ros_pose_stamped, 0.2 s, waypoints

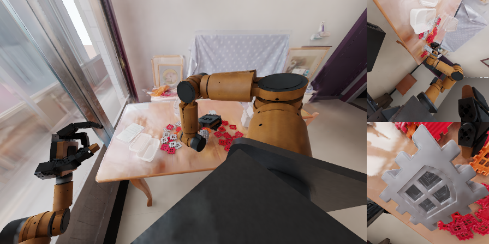R 471 -580 25, -14 -2 -99, 45 89 -8, 69, tips -94 -71 152, -117 -141 153, -93 -160 151, -38 -90 42, -19 -109 34. L 523 40 329, -39 -92 2, 92 -39 10, 69, tips -94 70 152, -117 143 154, -92 160 151, -37 91 42, -18 109 35. Base. Head -38 42. Camera 79 -39 686, 59 -46 -66, -61 -79 0
right_pose: {position: {x: 0.4707, y: -0.5803, z: 0.0251}, orientation: {x: -0.235, y: -0.969, z: 0.026, w: 0.066}}
right_gripper: {position: 0.0687}
right_thumb: {thumb_x: -0.0944, thumb_y: -0.0707, thumb_z: 0.1518}
right_index: {index_x: -0.1171, index_y: -0.1413, index_z: 0.1532}
right_middle: {middle_x: -0.0929, middle_y: -0.1600, middle_z: 0.1506}
right_ring: {ring_x: -0.0377, ring_y: -0.0905, ring_z: 0.0416}
right_little: {little_x: -0.0189, little_y: -0.1089, little_z: 0.0345}
left_pose: {position: {x: 0.5230, y: 0.0401, z: 0.3288}, orientation: {x: 0.601, y: 0.358, z: -0.576, w: 0.423}}
left_gripper: {position: 0.0691}
left_thumb: {thumb_x: -0.0935, thumb_y: 0.0703, thumb_z: 0.1521}
left_index: {index_x: -0.1173, index_y: 0.1429, index_z: 0.1540}
left_middle: {middle_x: -0.0919, middle_y: 0.1601, middle_z: 0.1511}
left_ring: {ring_x: -0.0374, ring_y: 0.0908, ring_z: 0.0416}
left_little: {little_x: -0.0184, little_y: 0.1091, little_z: 0.0350}
base: {forward: 0.0000, left: 0.0000, turn_left: 0.000}
head: {pan: -0.663, tilt: 0.733}

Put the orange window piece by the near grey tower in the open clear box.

right_pose: {position: {x: 0.4714, y: -0.5808, z: 0.0206}, orientation: {x: -0.235, y: -0.969, z: 0.025, w: 0.068}}
right_gripper: {position: 0.0675}
right_thumb: {thumb_x: -0.0942, thumb_y: -0.0707, thumb_z: 0.1518}
right_index: {index_x: -0.1177, index_y: -0.1419, index_z: 0.1531}
right_middle: {middle_x: -0.0936, middle_y: -0.1609, middle_z: 0.1504}
right_ring: {ring_x: -0.0377, ring_y: -0.0907, ring_z: 0.0421}
right_little: {little_x: -0.0190, little_y: -0.1089, little_z: 0.0344}
left_pose: {position: {x: 0.5229, y: 0.0401, z: 0.3286}, orientation: {x: 0.601, y: 0.358, z: -0.576, w: 0.423}}
left_gripper: {position: 0.0680}
left_thumb: {thumb_x: -0.0933, thumb_y: 0.0704, thumb_z: 0.1520}
left_index: {index_x: -0.1176, index_y: 0.1432, index_z: 0.1540}
left_middle: {middle_x: -0.0920, middle_y: 0.1602, middle_z: 0.1510}
left_ring: {ring_x: -0.0373, ring_y: 0.0909, ring_z: 0.0418}
left_little: {little_x: -0.0184, little_y: 0.1092, little_z: 0.0352}
head: {pan: -0.661, tilt: 0.733}
